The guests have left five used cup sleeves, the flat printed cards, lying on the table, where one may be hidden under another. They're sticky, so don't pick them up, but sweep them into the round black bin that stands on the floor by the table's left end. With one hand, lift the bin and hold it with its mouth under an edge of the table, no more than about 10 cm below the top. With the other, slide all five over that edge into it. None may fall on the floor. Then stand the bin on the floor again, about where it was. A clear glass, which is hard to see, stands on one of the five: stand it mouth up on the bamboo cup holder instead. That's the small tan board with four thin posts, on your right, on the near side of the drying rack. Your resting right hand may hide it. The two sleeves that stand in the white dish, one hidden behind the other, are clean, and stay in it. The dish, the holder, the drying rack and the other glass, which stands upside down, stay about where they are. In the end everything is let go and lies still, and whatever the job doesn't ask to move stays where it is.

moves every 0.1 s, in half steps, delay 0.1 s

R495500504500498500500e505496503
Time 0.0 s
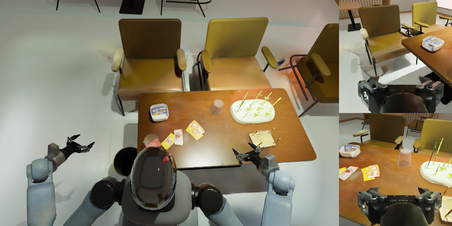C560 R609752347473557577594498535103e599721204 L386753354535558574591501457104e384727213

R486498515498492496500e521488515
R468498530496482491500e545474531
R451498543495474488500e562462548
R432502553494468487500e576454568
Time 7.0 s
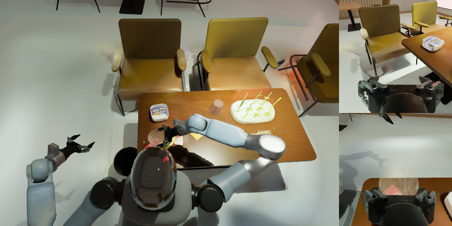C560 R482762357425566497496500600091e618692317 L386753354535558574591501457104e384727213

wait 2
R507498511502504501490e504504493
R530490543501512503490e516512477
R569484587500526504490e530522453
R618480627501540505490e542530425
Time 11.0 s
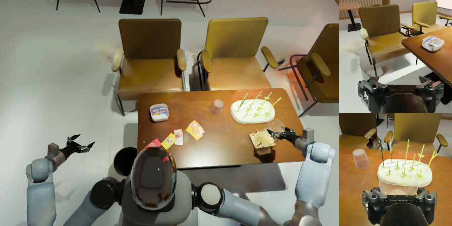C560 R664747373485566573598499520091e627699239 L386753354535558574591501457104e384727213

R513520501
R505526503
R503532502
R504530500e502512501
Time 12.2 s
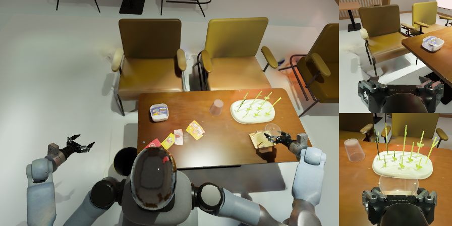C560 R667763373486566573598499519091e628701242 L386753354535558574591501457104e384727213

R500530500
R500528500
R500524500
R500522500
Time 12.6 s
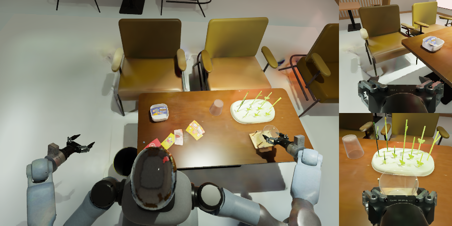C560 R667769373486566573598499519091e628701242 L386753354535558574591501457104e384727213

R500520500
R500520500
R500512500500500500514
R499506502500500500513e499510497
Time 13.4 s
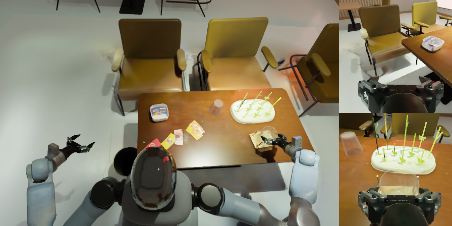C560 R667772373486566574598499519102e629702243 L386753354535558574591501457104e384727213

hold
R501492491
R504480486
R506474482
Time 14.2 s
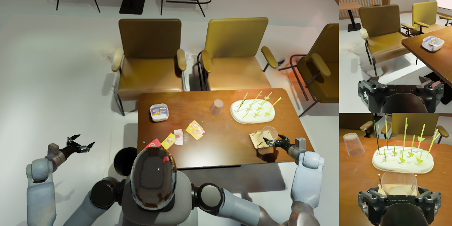C560 R668768369486567573598500519102e627702239 L386753354535558574591501457104e384727213

R504476481
R503476483
R503476483
R502486489
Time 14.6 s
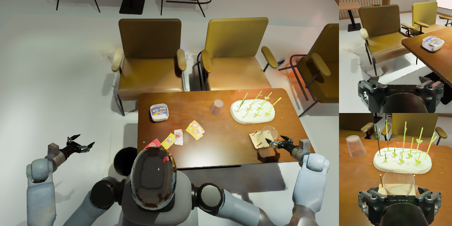C560 R669763365486566573598500519102e626702236 L386753354535558574591501457104e384727213

R500486488500500500491
R497482485500500500491
R498476483500500500493
R497478482
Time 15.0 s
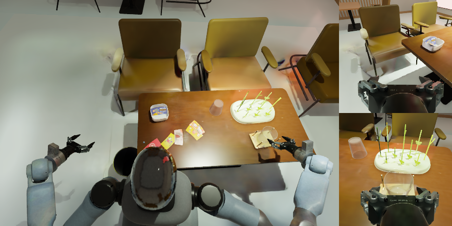C560 R669759362486566574598500519095e625701234 L386753354535558574591501457104e384727213

R497476482
R497478482
R497480485
R495480485500500500481
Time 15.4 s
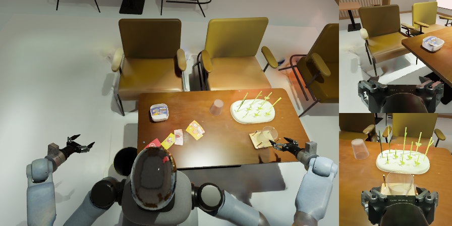C560 R668755359486566573598500519094e623701231 L386753354535558574591501457104e384727213

R491478483500500500481
R490478482500500500486
R490478482
R490478482
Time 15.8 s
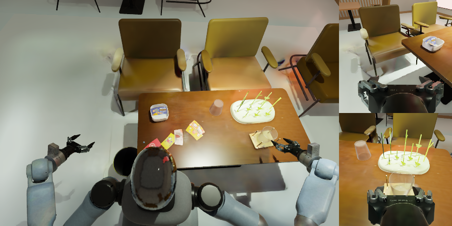C560 R667750355486566574598500519076e622701227 L386753354535558574591501457104e384727213

R491482488
R491484488500500500490
R489482484500500500490
R491480483500500500493
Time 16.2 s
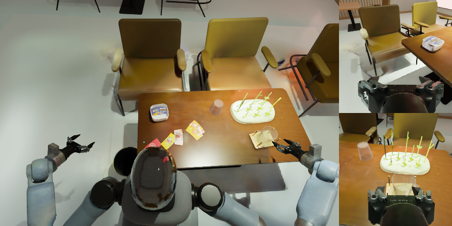C560 R665747352486566574598500519071e620700225 L386753354535558574591501457104e384727213

R493488491
R498498499
hold
Re498490499
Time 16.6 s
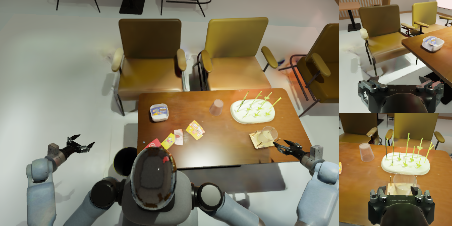C560 R664745351486566574598500519067e619700223 L386753354535558574591501457104e384727213

Re498490499
hold
hold
hold
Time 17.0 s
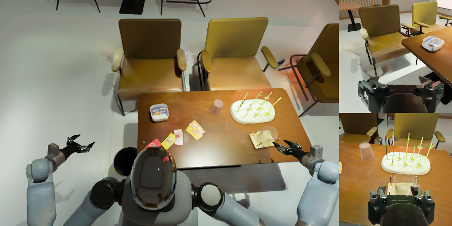C560 R664745351486566573598500519067e619699223 L386754354535558574590500457104e384727213

L499504502e499502502
L495514509500496496500e498506503
L491528520500492493500e497512510
L488544528500490488500e494520515
L487560534499488486500e492526518
L484578539497484485500e491530523
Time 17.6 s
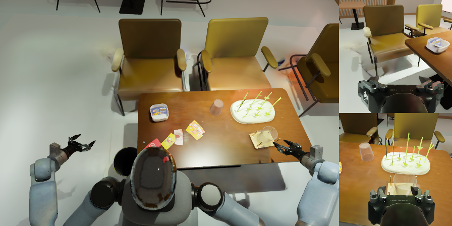C560 R664745351486566573598500519067e619699223 L384760359533556576593496463104e383730215

L489596542496484484500e489532526
L495614541492482482500e489534531
L499632537490480482500e490536533
L509646533487480483500e488538537
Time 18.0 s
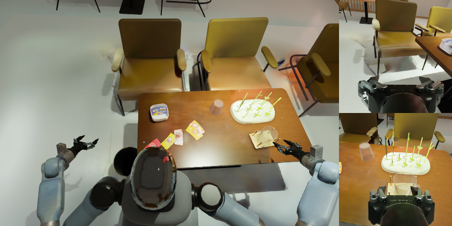C560 R664745351486566573598500519067e619699223 L381780367529555578596484476104e381736220

L518660525481482484500e487538541
L527668513478482490500e486536543
L531672502476484493500e488534544
L540676487473486495500e488532544
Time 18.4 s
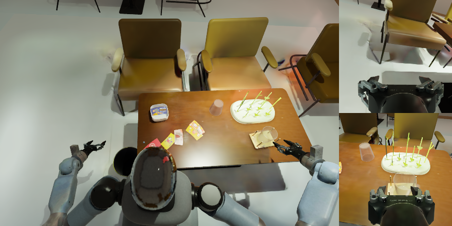C560 R664745351486566573598500519067e619699223 L384812371522563575596475492104e379743228

L538672474472488500500e487528546
L541662462473490503500e488526544
L534652450471492506500e489522542
L531638444472494509500e489520542
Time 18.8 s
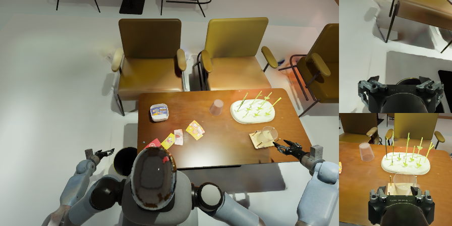C560 R664745351486566573598500519067e619699223 L391845365515576563597476506104e377748236

L522620443475496511500e491516539
L516604442477498512500e491514534
L506586446481498512500e493510531
L504564454485500510500e495508525
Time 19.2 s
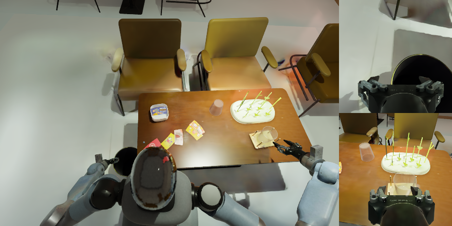C560 R664745351486566574598500519067e619699223 L394868353506587549598486513104e375751243

L502546464488500509500e496506519
L499526481493500505500e497504512
L501510494e499502506
L497502501
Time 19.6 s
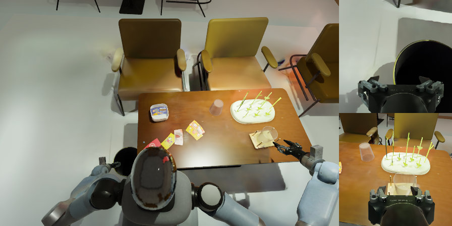C560 R664745351486566573598500519067e619699223 L395876347502590543599491514104e375752247

L499502502
L500502500
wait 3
L497510505500500500474
L497522510500500500474
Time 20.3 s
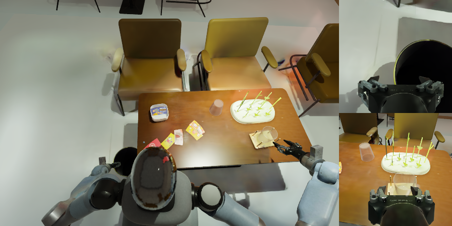C560 R664745351486566574598500519067e619699223 L394877347502590543599491514101e375753247

L496528514500500500480
L498522511500500500494
L497520512502500501472
L497524512502500501472
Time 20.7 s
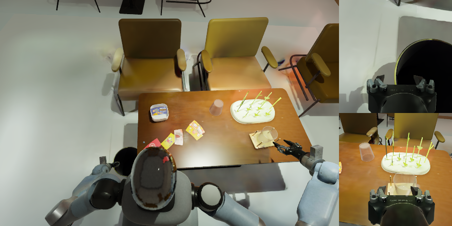C560 R664745351486566574598500519067e619699223 L394881350502590543599491514075e376756250

L498526511500500500479e503512523
L497522510500500500493e501510522
L498514508
L498514508499500502476
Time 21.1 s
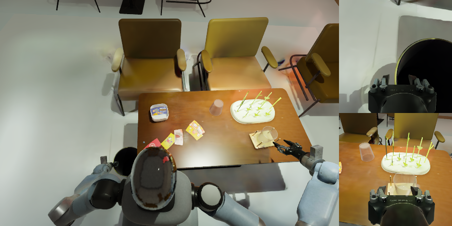C560 R664745351486566574598500519067e619699223 L393885352502590543599491514051e377758253

L499516509500500500476
L499516509500500500482
L497514505500498500495
L500512507
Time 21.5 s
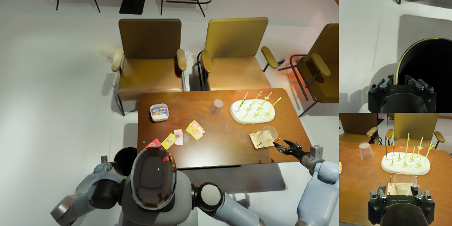C560 R664745351486566574598500519067e619699223 L393888353502590543599491514028e378760254

L500512504
L499510506
L501506503500500500471
L501502503500500500471
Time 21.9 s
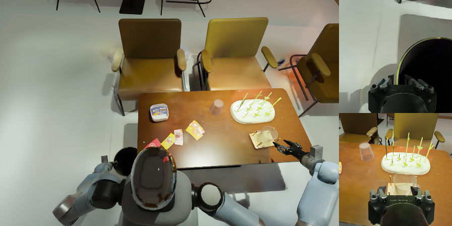C560 R664745351486566574598500519067e619699223 L393890354502590543599491514024e379762256

L502500501500502500480
hold
hold
hold
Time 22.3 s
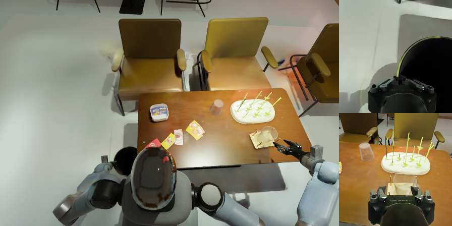C560 R664745351486566574598500519067e619699223 L393890354502590543599491514004e379762256

L500488500
L500476500
L501466503
L504474509
L504486509
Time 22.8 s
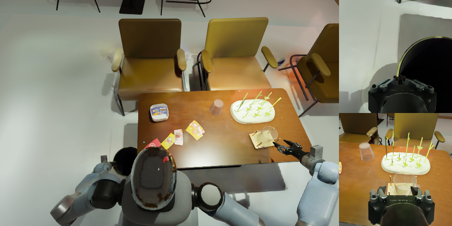C560 R664745351486566574598500519067e619699223 L393887353502591542599492514004e378760255

L504494505
L502494504
L501494505e494494506
L500496504
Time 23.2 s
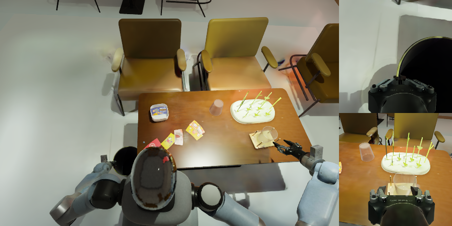C560 R664745351486566574598500519067e619699223 L393886353502591542599491514004e377759255

hold
L502500504
hold
hold
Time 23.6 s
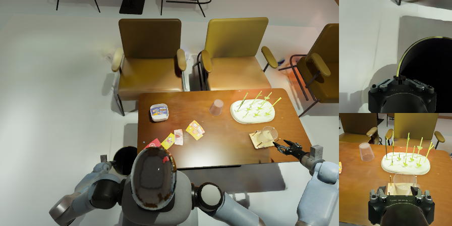C560 R664745351486566574598500519067e619699223 L393886354502590543599492514004e377759255

hold
hold
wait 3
L497490505502498501496e498498499
L497460521502492501496e490488497
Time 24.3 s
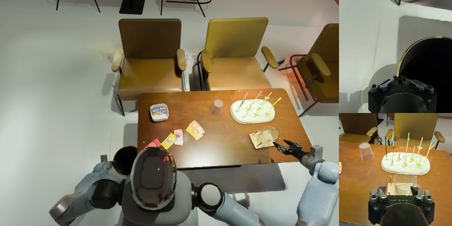C560 R664745351486566574598500519067e619699223 L393886354502590543599491514004e376758255

L499418541504488500496e481476496
L510376559507488500496e473464495
L524350558506490497496e467456497
L546334548505496496496e466450499
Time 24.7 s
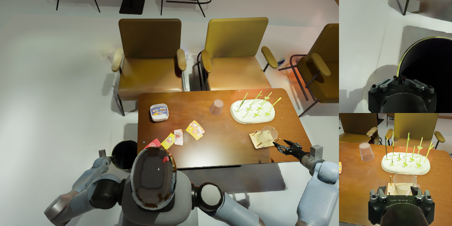C560 R664745351486566574598500519067e619699223 L392869361497590544597491523004e373753255

L562326532e465448500
L578332513501510498496e467448504
L585346494500516500496e472450504
L577370483499516502496e476458505
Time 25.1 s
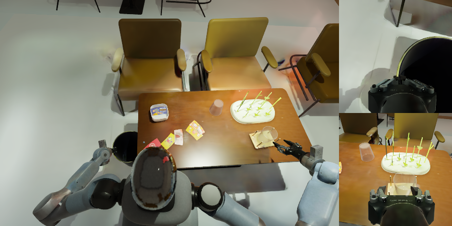C560 R664745351486566574598500519067e619699223 L404837365499590544597490522004e366744256

L563402479499514502496e483468506
L541440485499512502496e489480503
L516474493501506503496e496490500
L502494497
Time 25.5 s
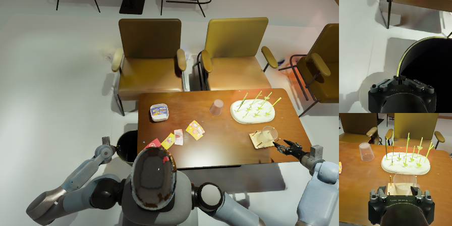C560 R664745351486566574598500519067e619699223 L414820362502590543599491514004e363738257

hold
hold
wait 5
R491508507501498498500e502502501
R467530529499492497500e507506511
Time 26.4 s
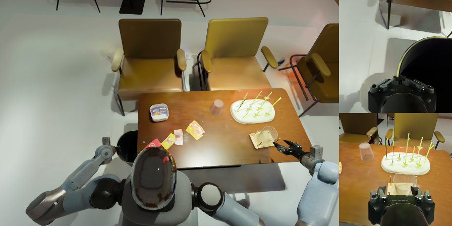C560 R664745351486566574598500519067e619699224 L414820362501590543599492514004e363738257

R424560558497482498500e517512526
R377586588496470495500e527516546
R333604599496462495500e531518558
R291610600499456497500e534518569
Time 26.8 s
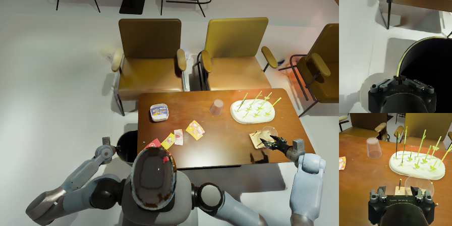C560 R648758364479568570595497532067e623701230 L414820362501590543599492514004e363738257

R252606591502450497500e533516578
R218598566505446499500e533512586
R194582536506444501500e529506593
R187566495507446504500e524500598
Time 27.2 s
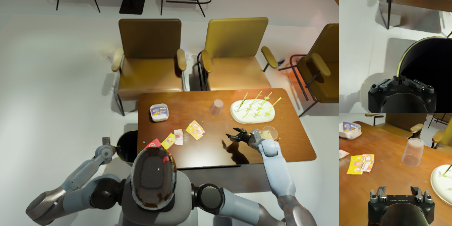C560 R598779380458567562579493561067e629704246 L414820362501590543599492514004e363738257

R194542457508448510500e518492599
R212526417506452513500e512484595
R245512390504456514500e506480592
R279500371501462514500e502478584
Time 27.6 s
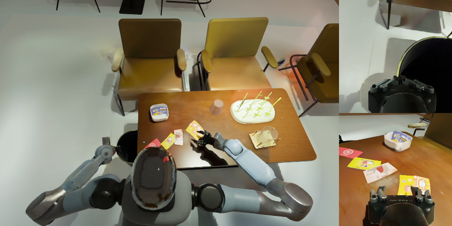C560 R541787372436560548555492583067e633702265 L414820362501590543599492514004e363738257

R321486370498470515500e497470577
R359478376496476514500e495466569
R395478390496480511500e494472554
R431482420496486507500e494480538
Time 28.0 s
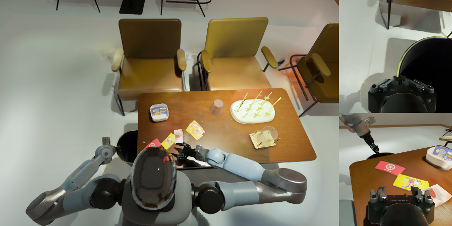C560 R508784348423554534539497592067e632697279 L414820362501590543599492514004e363738257

R459488451497492505500e496488523
R483494478e499494509
R495498493
hold
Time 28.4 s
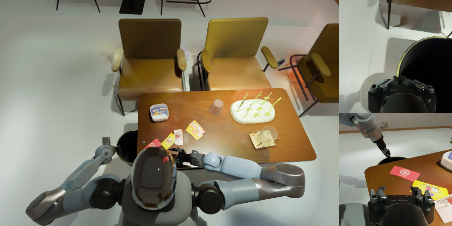C560 R501783340420552530535500594067e631695284 L414820362501590543599492514004e363738257

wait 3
R501510498
R503520499
R504526498
R504524498
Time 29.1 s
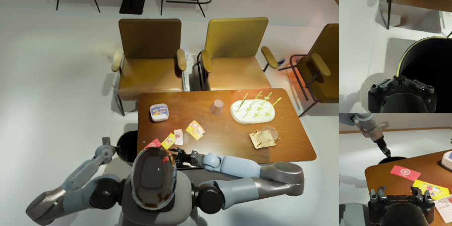C560 R500784340420552530534499594067e631695286 L414820362501590543599492514004e363738257

R503516499
R503516499
R503516499
R503516499
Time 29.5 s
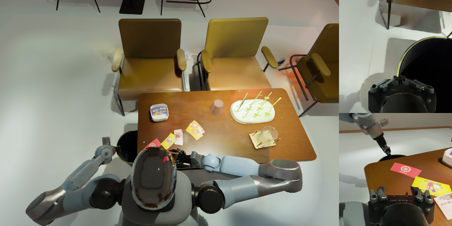C560 R501787339420552530534500594067e630695289 L414820362501590543599492514004e363738257

R502514501
R502512501
R503512499
R503512499
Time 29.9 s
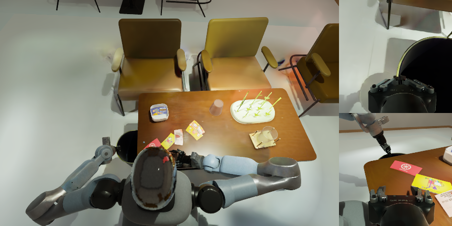C560 R501790339420552530534500594067e630695292 L414820362501590543599492514004e363738257

R500510500
R500510500
R500510500
R502512501
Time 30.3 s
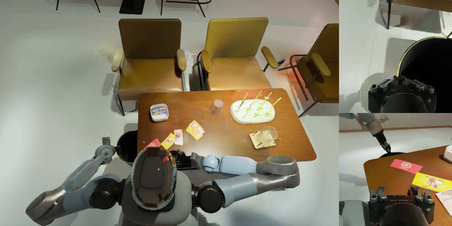C560 R501792339420552530534500594067e629695293 L414820362501590543599492514004e363738257

R502510501
R502510501
R500510500
R500510500
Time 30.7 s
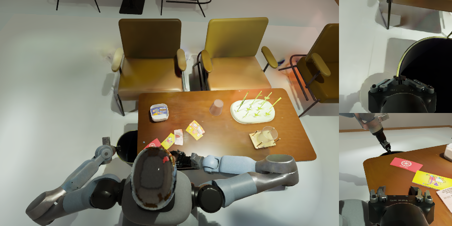C560 R501793339420552530534500594067e629696295 L414820362501590543599492514004e363738257

R502508501
R504508500
R504508500
R504508500
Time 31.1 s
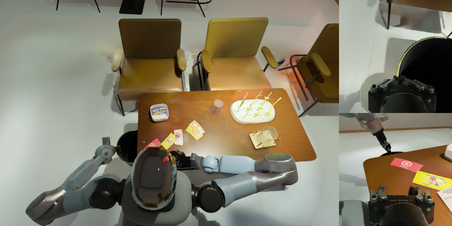C560 R501794339419551530534500594067e628696297 L414820362501590543599492514004e363738257

R504508500
R504508500
R504508500
R504508500
R504508500
R504508500
R504508500
R504508500
R504508500
R504508500
R496502502
R487498506
R480498511499502497500
R476500516500504500500
R482500510500504500500
